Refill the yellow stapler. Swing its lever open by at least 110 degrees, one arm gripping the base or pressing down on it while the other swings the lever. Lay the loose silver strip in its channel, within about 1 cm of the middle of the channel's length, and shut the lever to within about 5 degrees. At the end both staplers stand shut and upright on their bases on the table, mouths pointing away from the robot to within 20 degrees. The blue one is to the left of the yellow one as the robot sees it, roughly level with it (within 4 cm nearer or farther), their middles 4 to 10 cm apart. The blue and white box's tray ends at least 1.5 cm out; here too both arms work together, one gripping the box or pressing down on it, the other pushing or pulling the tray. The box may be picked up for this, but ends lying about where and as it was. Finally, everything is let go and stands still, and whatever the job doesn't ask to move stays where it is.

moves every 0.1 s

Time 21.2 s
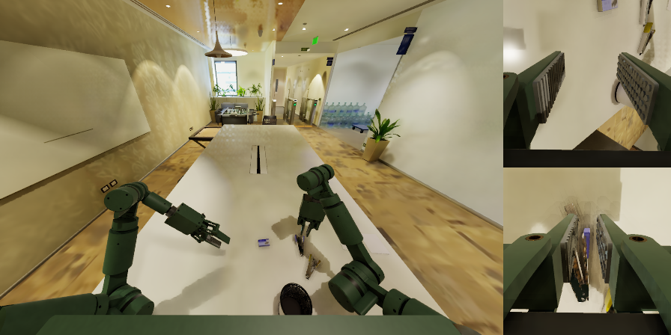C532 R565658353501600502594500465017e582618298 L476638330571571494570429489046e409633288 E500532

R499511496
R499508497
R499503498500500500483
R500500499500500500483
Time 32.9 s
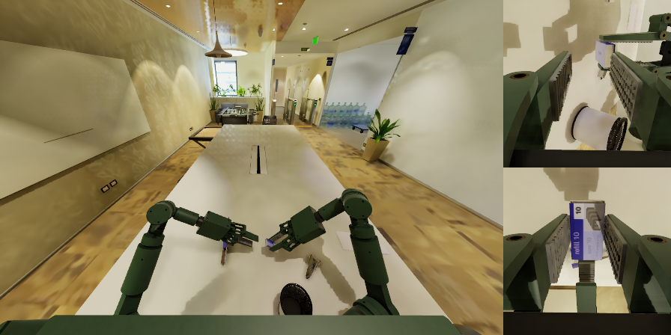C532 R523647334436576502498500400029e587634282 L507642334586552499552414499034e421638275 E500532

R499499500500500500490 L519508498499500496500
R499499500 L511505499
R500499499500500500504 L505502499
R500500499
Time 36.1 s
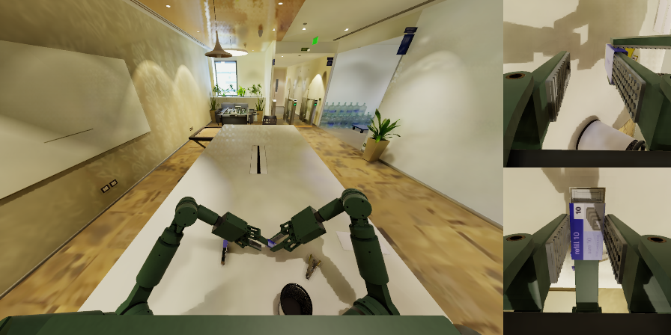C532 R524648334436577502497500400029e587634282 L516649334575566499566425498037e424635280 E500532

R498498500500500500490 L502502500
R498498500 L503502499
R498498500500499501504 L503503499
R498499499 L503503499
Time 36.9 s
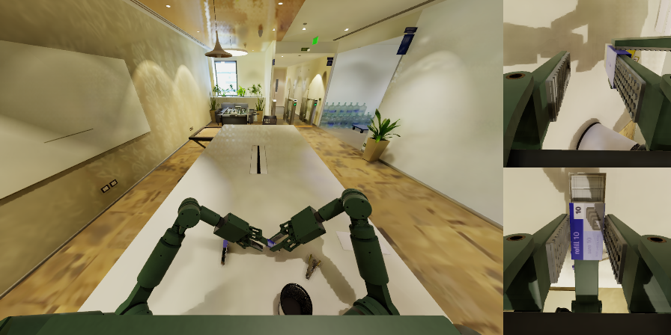C532 R523647334436577502497500400029e587634282 L518650334575566499566425498037e424635280 E500532

hold
R500499499500500500490
hold
R500500500500500500504
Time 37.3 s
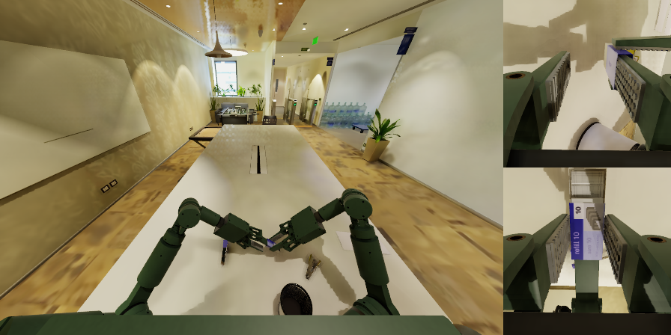C532 R523647334436577502497500400029e587634282 L518650334575566499566425498037e424635280 E500532

hold
hold
R500500500500500500490
hold
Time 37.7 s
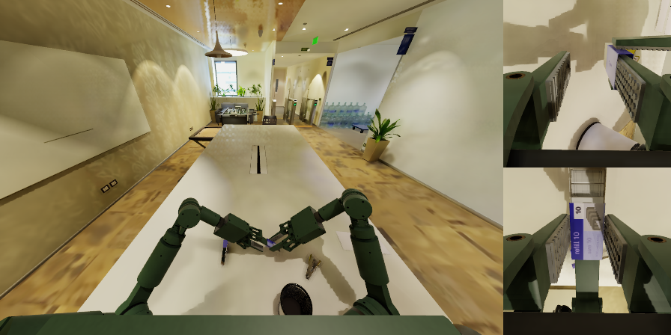C532 R523647334436576502497500400029e587634281 L518650334575566499566425498037e424635280 E500532

R500499500500500500504 L499499500
L499498500
L498498500
R500500500500500500490 L497498500
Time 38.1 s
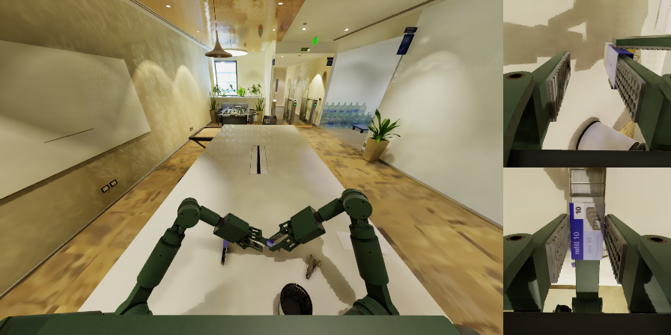C532 R522647334435576502498501400029e587634282 L517650334575566499566425498037e424635280 E500532

L497497501
R501500500500500499504 L497497501
L497497501
L497497501
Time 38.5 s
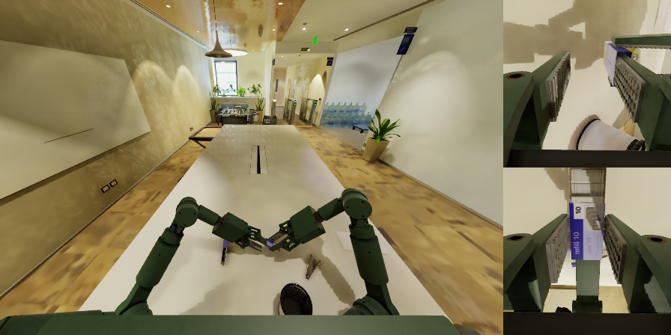C532 R522646334436576502498501400029e586634282 L516649334575566499566425498037e424635280 E500532

R501500500499500500490 L497497501
L497497501
R501501500500500500504 L497497501
L497497501
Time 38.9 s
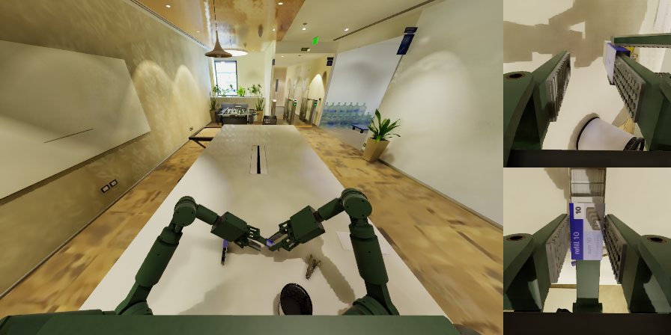C532 R522646334435576502498500400029e586634282 L515648333575566499566425499037e423635281 E500532

L497497501
R502501500500500499490 L497496501
R502501500 L497496501e495499504
R502501500500500499504 L497497501e495499503
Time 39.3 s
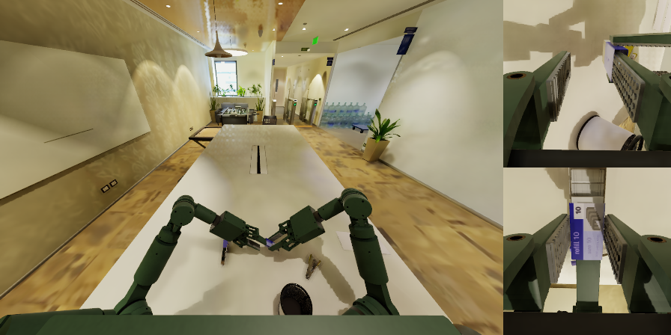C532 R522646334435576502498501400029e586634282 L514647333575566499566425498036e422634281 E500532

R502501500 L496497501
R502501500 L497496501
R501500500500500500490 L498497501
L498498501
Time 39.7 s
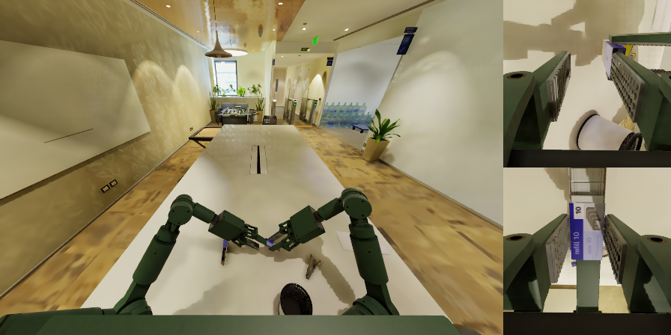C532 R522646334435576502498501400029e586634282 L513646334575566499566425498036e422634282 E500532

R501501500500500500504 L498498501
L494493501
L491488501
R499501502500499496490 L483478501
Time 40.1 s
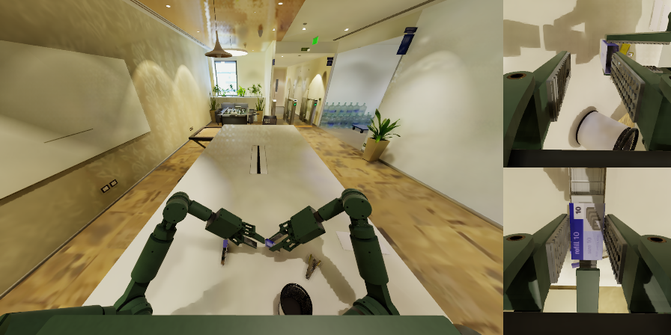C532 R523647334437577502498501400029e586633283 L510642334575566499566425499036e421633284 E500532

R498503504500499493490 L476470501
R496505508500498487504 L477470502
R495507511501497482500 L479473502
R494506513501497482500 L486481501
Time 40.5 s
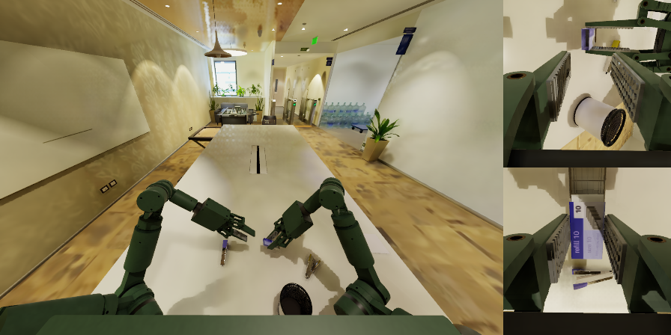C532 R521650338455589500502501400029e582625291 L501631334575566499566425499036e420630289 E500532

R494507513501497481500 L492488501
R495506513501497481490 L496495501
R494507513501497481504 L499498501
R495508512501497483500
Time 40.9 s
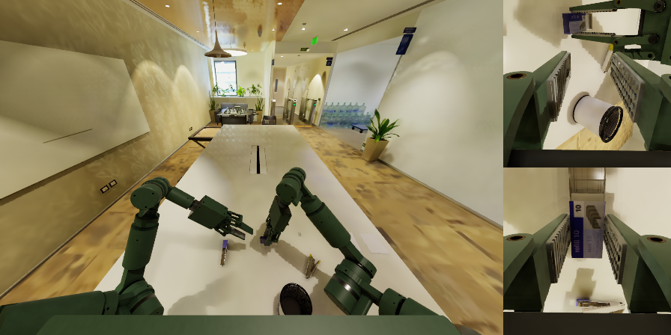C532 R519654343482598499506501400029e574613298 L499629334575566499566425499036e420629290 E500532

R496510510501497484500
R497514506501498488500
R498517503500498492500
R500514501500499495500
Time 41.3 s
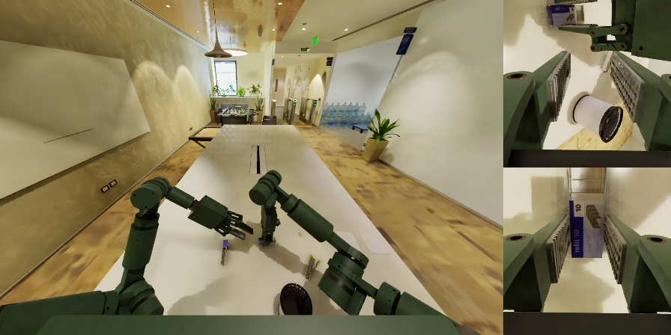C532 R518660346498600500510500400029e568605300 L499629334575566499566425499036e420629290 E500532

R500510500
R500506499500500499514
R500501499500500499514
R499500500500500500511
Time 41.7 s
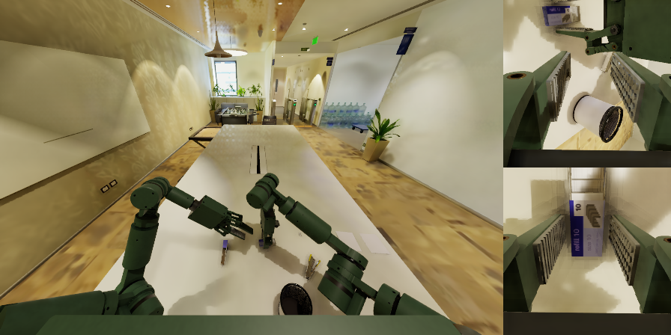C532 R518662346500600500510500400040e567606299 L499629334575566499566425499036e420629290 E500532

Re504497504
Re505497504
hold
hold
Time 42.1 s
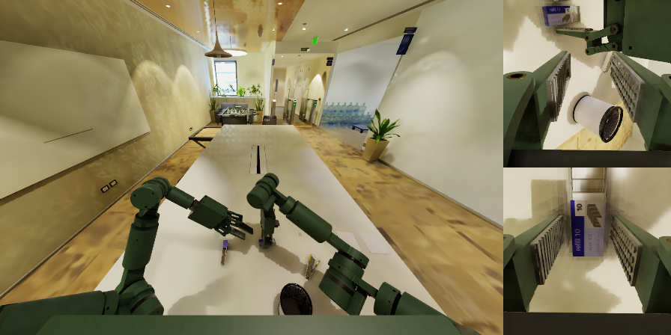C532 R518662346500600500509500400041e568605300 L499629334575566499566425499036e420629290 E500532

hold
hold
hold
hold
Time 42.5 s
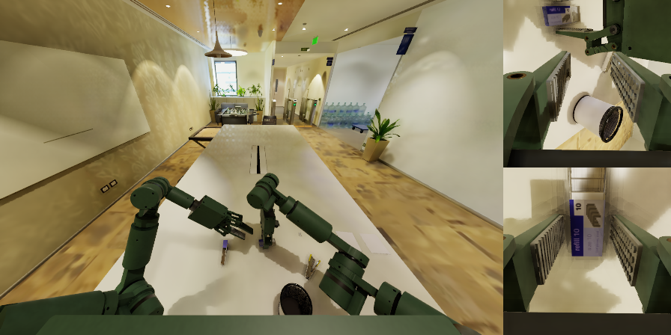C532 R518662346500600500510500400041e568605300 L499629334575566499566425499036e420629290 E500532

hold
R501493500
R502487500
R504476500
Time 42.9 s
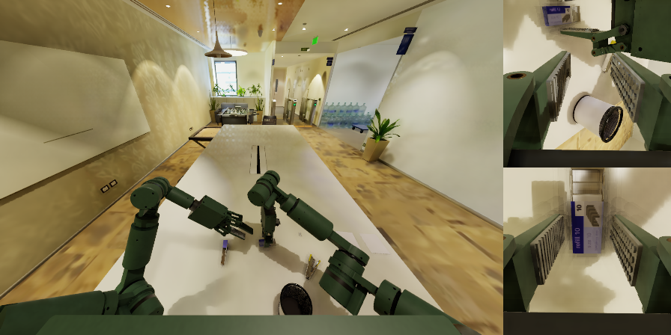C532 R519658346500600500509500400041e569604301 L499629334575566499566425499036e420629290 E500532

R506466499500499500500
R521473494500493500500
R536483488500489500500
R546492484500487500493 L499499502501502503500
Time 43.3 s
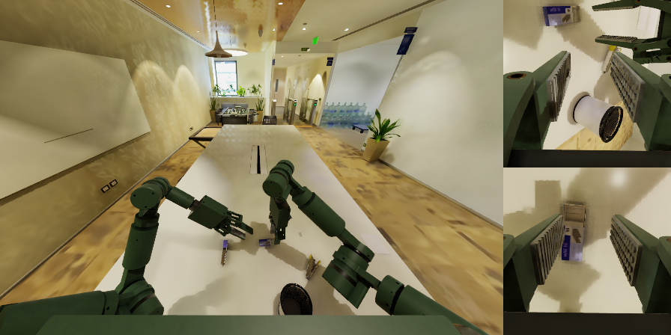C532 R530648342500600500522500402041e575605303 L499629334574567499567426498036e420627292 E500532

R549498483501486500493 L499499505501503506500
R552500482501485500488 L498496510503506512500
R552500482500485500495 L497495513504509518500
R552499482500486499490e527520491 L497493517506511521505
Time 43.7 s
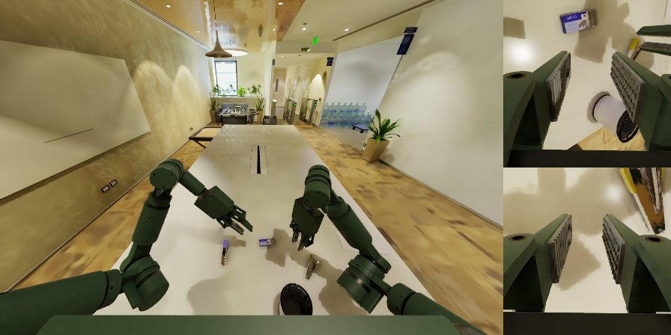C532 R553647333501600501543500410027e589615301 L498628339558581495581442487036e422614303 E500532

R552499482500485499494e528518491 L496492519506512523505
R547501483500486500492 L496491519506512523507
R544502485500488500500 L496491518506512521505
R528512490500492500500 L496493515504509517505
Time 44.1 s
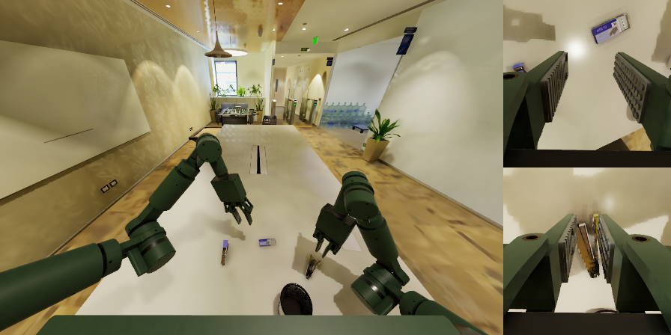C532 R572649327501600501560500420018e601622298 L496626346527596494591472468041e429590313 E500532

R511522496 L498494511503507513500
R506518497e523506493 L498496508503505510500
R502512499e520501497 L498496506502503507500
R502505500 L500498502501502503500
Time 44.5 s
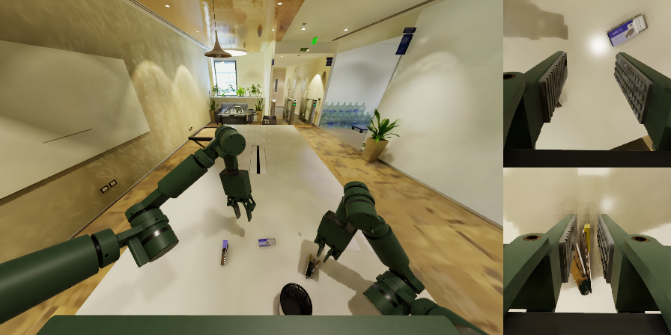C532 R574655326501600501561500421018e609625295 L495624349514599496591486462042e434578314 E500532

hold
hold
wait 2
R500505501500498500500
R500509502501496500500
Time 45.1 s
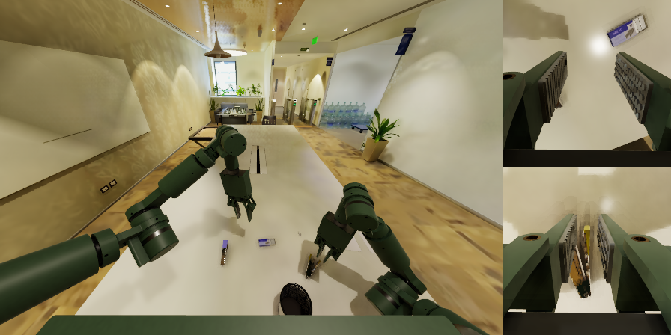C532 R574657326501600501563500422018e610625294 L495624349514599496591486461042e434578314 E500532

R500512500500496500500
R499514498
R498510498
R497507498e507500499
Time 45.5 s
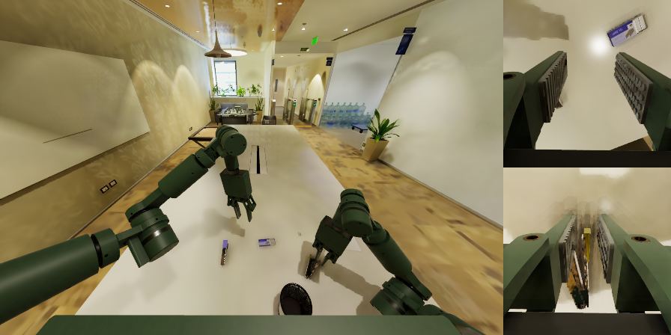C532 R573662326501600501565500424018e612627292 L495624349514599496591486461042e434578314 E500532

R499503499500499499482e506498500
R501500500500499499482
R500500500500500500492
R500500500501500500494
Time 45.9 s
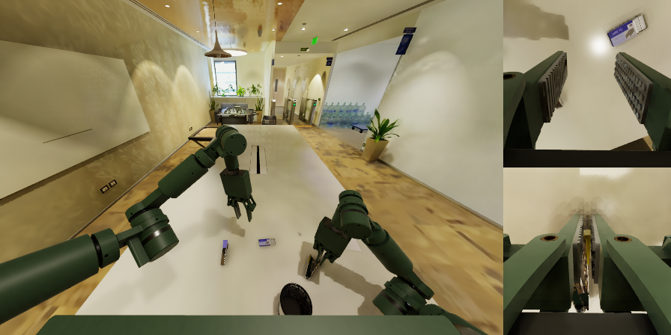C532 R573662326502600501566500424006e613626292 L495624349514599496591486461042e434578314 E500532

R500500500501500500494
R500500500500500500494
hold
hold
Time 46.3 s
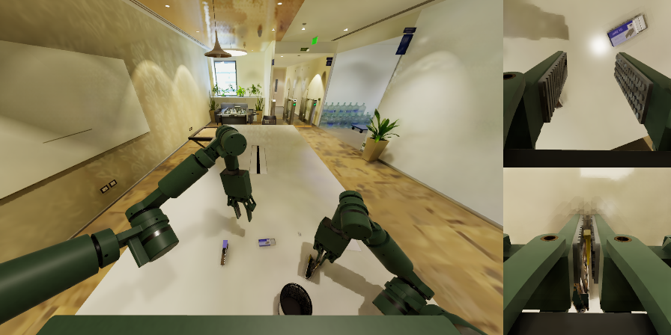C532 R573662326502600502565500424006e614627292 L495624349514599496591486461042e434578314 E500532

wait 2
R500493500501500502494
R500487500502499503494
R495476502504499508494
R490467503506499512494
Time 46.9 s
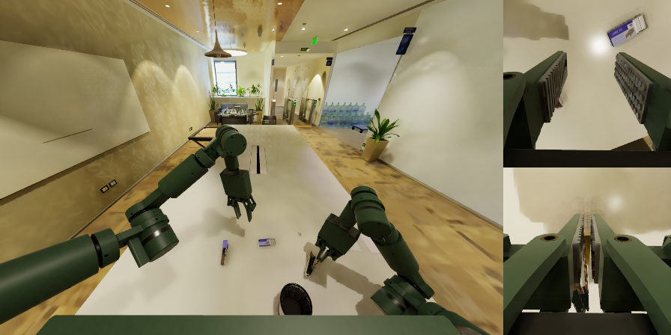C532 R572655326493600506566509425006e614627292 L495624349514599496591486461042e434578314 E500532

R473476509510498517494
R457488514512497520494
R453492514511497521494
R452494514511497521494
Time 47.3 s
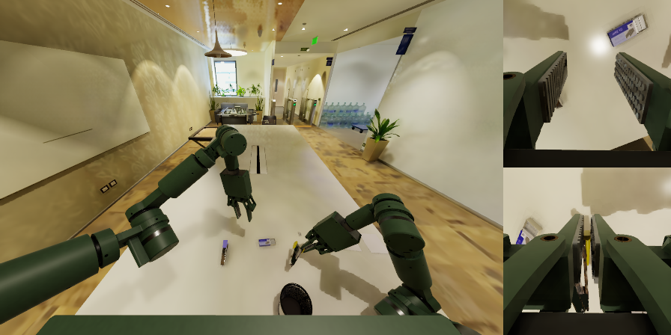C532 R553648332462590522561542433006e615632285 L495624349514599496591486461042e434578314 E500532

R452495514512497521494
R451495514512497522494
R452495513511497522494
R453496513511497521494
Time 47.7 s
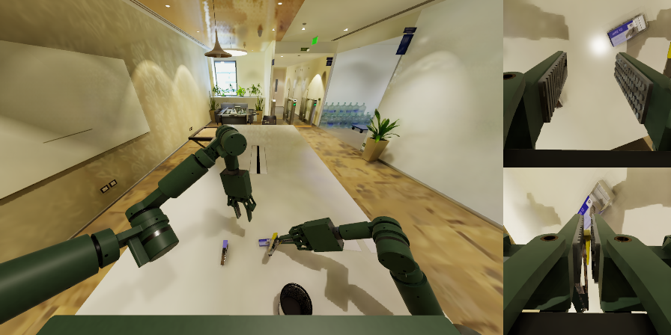C532 R530645339433566534544572447006e614642266 L495624349514599496591486461042e434578314 E500532

R451496513511497521494
R452496512510497521494
R453495512510497521494
R455495512510497520494
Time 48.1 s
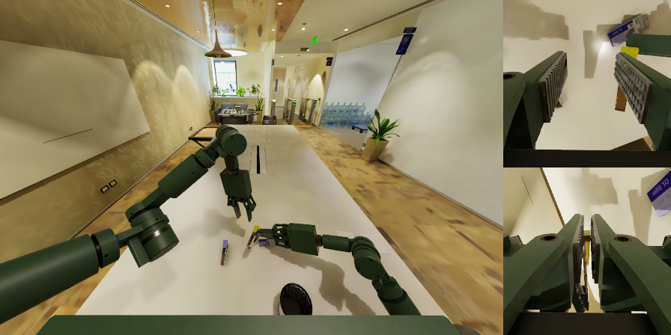C532 R509642346415534539520591463006e608647250 L495624349514599496591486461042e434578314 E500532

R466497509508498515494
R475498507505499511494e485501492
R480497505504498509494e487500497
R483497504504499507494
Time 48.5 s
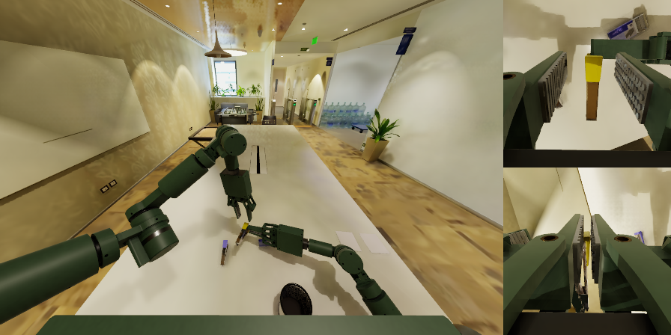C532 R498641349409516539505596472006e603648247 L495624349514599496591486461042e434578314 E500532

R492498503502500504494
hold
hold
hold
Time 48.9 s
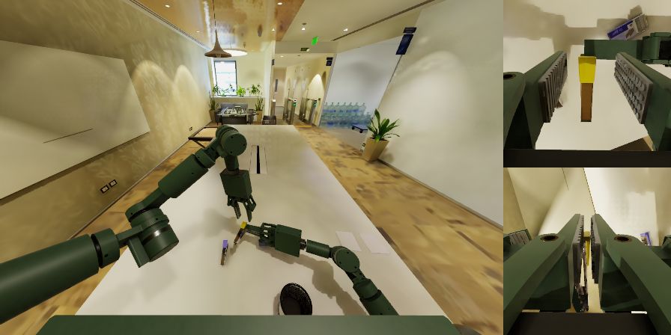C532 R497641349409514539503596473006e602648247 L495624349514599496591486461042e434578314 E500532

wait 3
L500505500
L500510500
L500516499499500501488
L501521499499500501488
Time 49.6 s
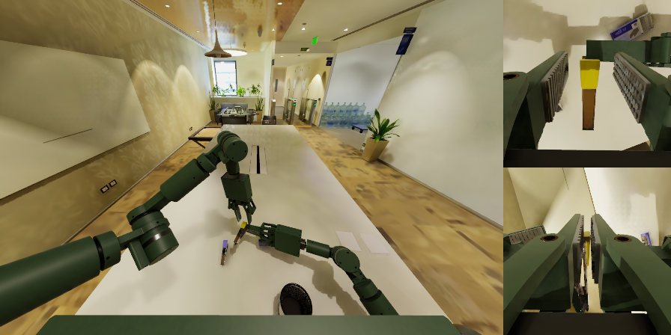C532 R497641350409514539503596473006e602648247 L496630349513599496591486461035e434581313 E500532

L501516499500500500488
L500510499
L500505499500500500485
L500501500499500500485
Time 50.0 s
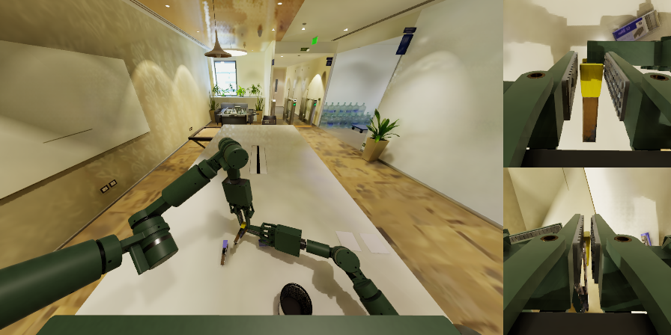C532 R497641350409514539503596473006e602648247 L496634349513599496591486461021e433584313 E500532

L500500500500500500489
L500499500500500501494
L498493499499500501494
L497485498499500500494
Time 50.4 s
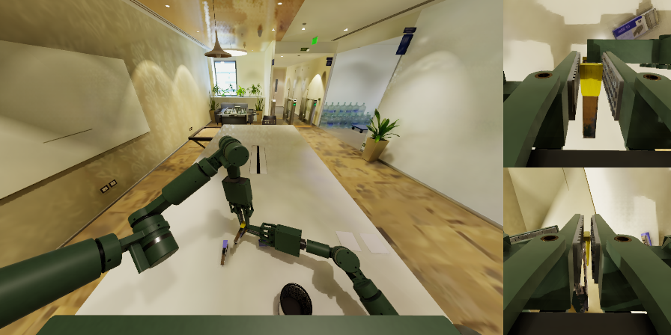C532 R497641349409514539503596473006e602648247 L495632348512599495591486461019e434582313 E500532

L494479494498500501504
L492474490497500502500
L491475486496500502500
L490477484496500501500
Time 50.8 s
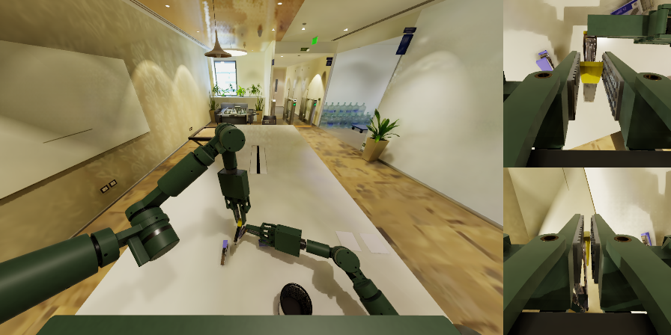C532 R497641349409514539502596473006e602648247 L492622343510599490591486461019e435577314 E500532

L489481481497500501500
L489485478497500502500
L489490475497501502500
L489494474497501501500
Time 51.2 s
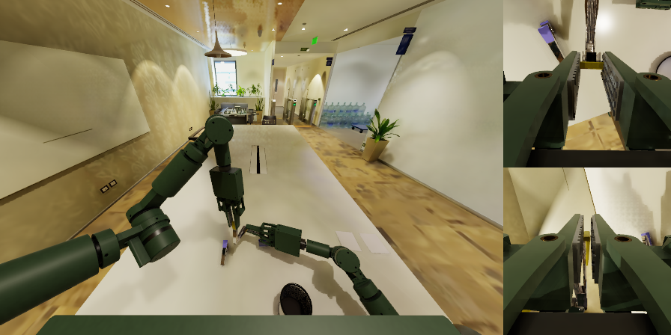C532 R497641349409514539502596473006e602648247 L486616333508599485591487461019e435579313 E500532

L489499473496500501500
L490502472496500501500
L491507473497501501500e493516500
L492511475497501501500e489515502
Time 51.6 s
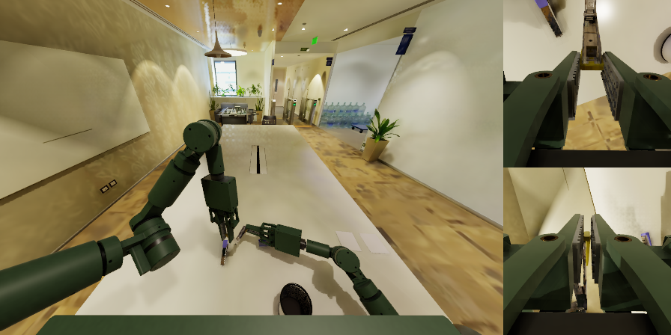C532 R497641349409514539503596473006e602648247 L482618321506598480591486461019e434586312 E500532

L493510482497500502500
L497507489
L499503494e493501503
Le493497504
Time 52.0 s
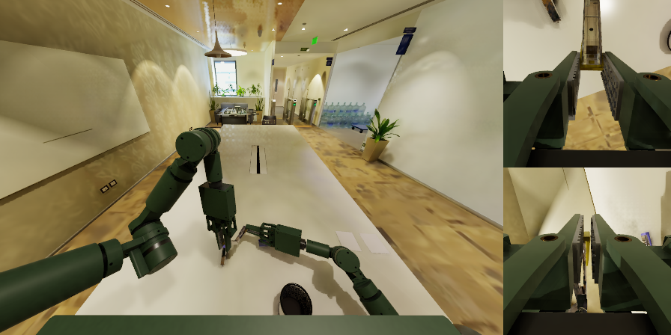C532 R497641349409514539503596473006e602648247 L481620317505597478591487462019e431589312 E500532

hold
hold
hold
L500500501500500500514
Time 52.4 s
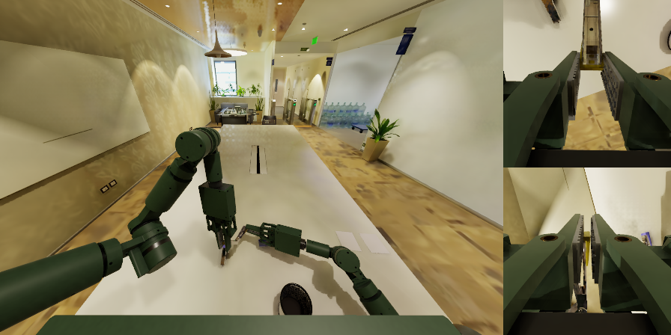C532 R497641349409514539503596473006e602648247 L480620317505597478591487462019e431589313 E500532

L500500501500500500513
L500500500500501500511
Le491494505
L501495504e491488507
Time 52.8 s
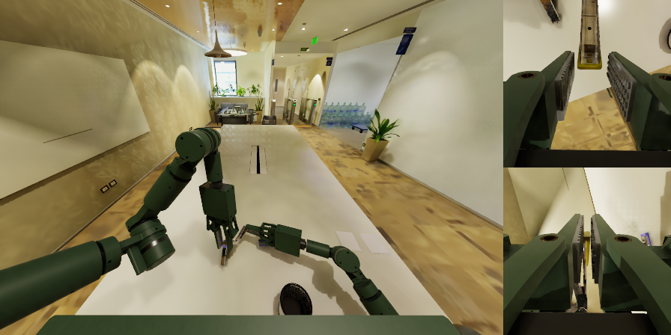C532 R497641350409514539503596473006e602648247 L481620317505597478591487461029e429587314 E500532

L500491509
L504488520501498500500
L506486531502497500500
L505498542506494501493
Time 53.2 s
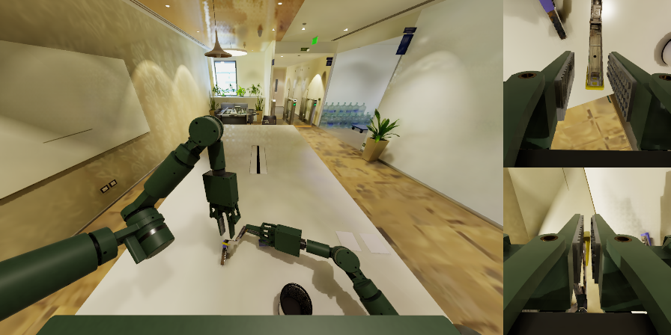C532 R497641350409514539503596473006e602648247 L482616328505598481593488465029e429579316 E500532

L503511550508490502493
L501517550508490502494
L502521550509489502500e503499499
L502527546509489501500e505508497
